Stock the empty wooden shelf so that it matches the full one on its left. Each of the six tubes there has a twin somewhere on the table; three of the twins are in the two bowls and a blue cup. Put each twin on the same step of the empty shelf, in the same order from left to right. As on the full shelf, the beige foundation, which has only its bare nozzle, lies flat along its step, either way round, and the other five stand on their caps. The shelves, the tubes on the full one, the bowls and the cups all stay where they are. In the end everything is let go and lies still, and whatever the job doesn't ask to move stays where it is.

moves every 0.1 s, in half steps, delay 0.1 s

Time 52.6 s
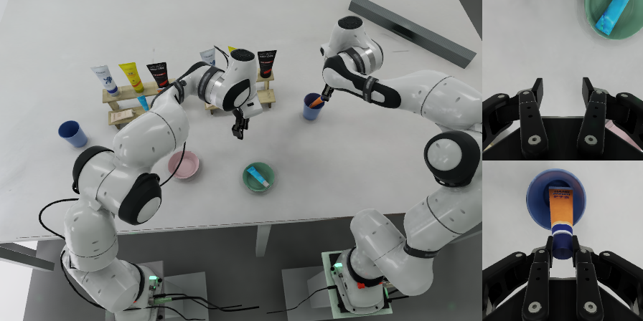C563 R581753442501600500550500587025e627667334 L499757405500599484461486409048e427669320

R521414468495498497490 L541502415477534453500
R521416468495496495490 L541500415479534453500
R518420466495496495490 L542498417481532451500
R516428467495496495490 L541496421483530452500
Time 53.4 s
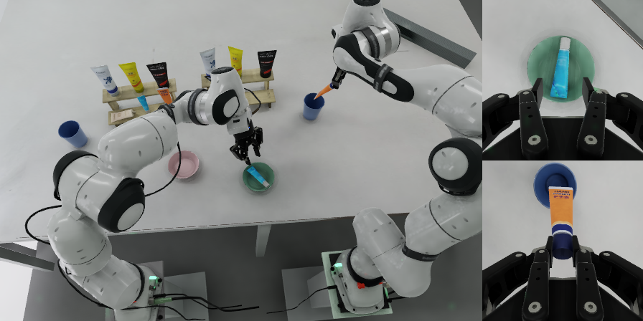C563 R586733441500600501550499586025e627664329 L509759378527587459430488429048e421664315

R504468469493496495490 L530510464494514467500
R503474471495496497490 L525510479497510472500
R501480471495496497490 L523512492500506478500
R501486469495496497490 L520510500500502480500
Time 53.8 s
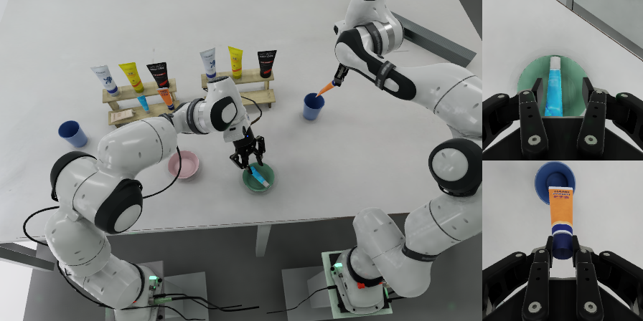C563 R586730441500600501550500587025e627663328 L510763371532582453424492435048e420663314

R501488469493496495490 L521508506501500482500
R499490470493496495490 L520508509501500484500
R499492472493496495490 L520504511501500486500
R500490478497498494490 L523506512501500486500e495506517
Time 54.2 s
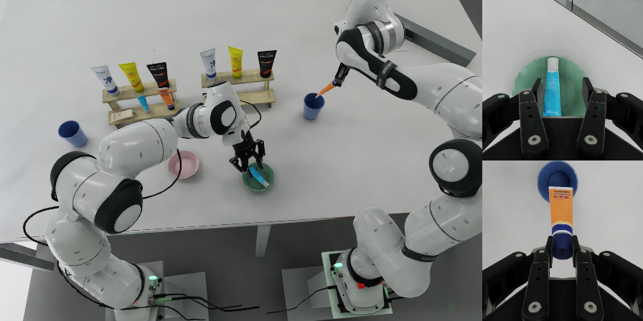C563 R586729440499600499549501587025e626663328 L510765370534581452424494436048e420663314

R503492485 L523508514501500486500e495508519
R502496489 L521510514501500486500
R503504493 L517508517502500487500
R501508496 L520504519502500487500
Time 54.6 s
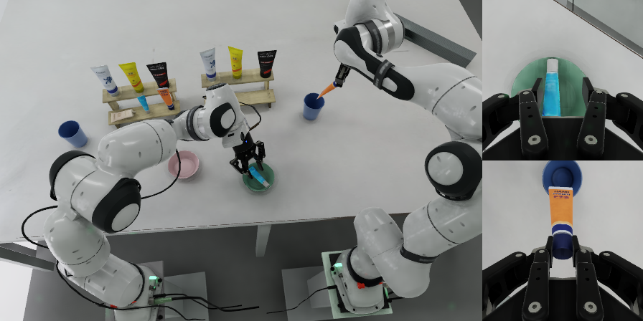C563 R586727437502600498549500587025e624661326 L511767369535581452424495435048e419663315

R500508500 L522500518502502487500
R499506504 L522498518502502487500
R497502507 L522498520500502488500
R495500507 L522498520500500488500
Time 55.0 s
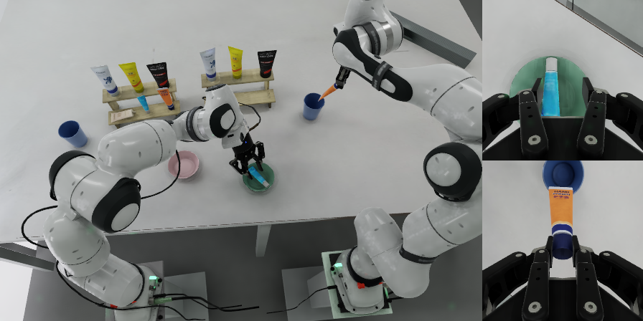C563 R587728436503600498549500587025e623661325 L510767369535581452424495436048e419663315

R493500507 L522498518500500490500
R493500507 L519500515499500492500
R493500505 L516500511
R495502505 L512500508
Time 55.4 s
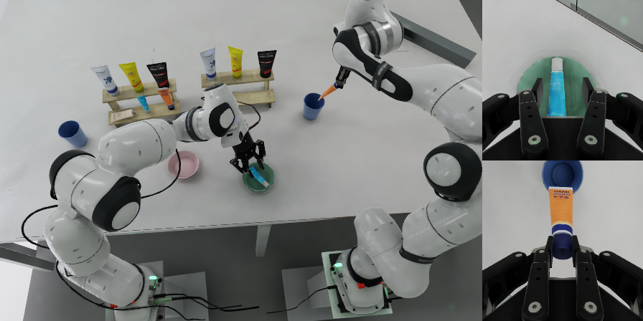C563 R587728437503600498549500587025e623661325 L512767371538579453423499436048e419664316

R494502503 L507500505
R496502503
R496502501
R496500501 L497496496
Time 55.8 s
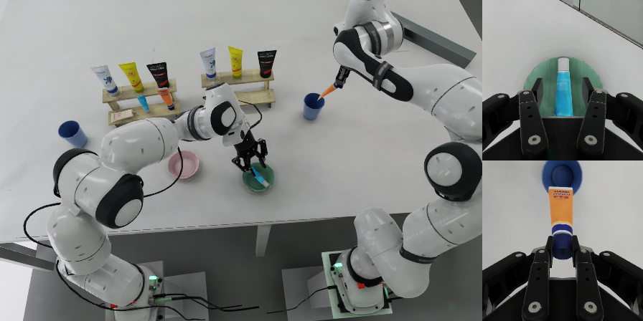C563 R587728437502600498549500587025e623661325 L513767372539579452423499436048e420665317

L497496494
L495496495
L495496495
L495496497
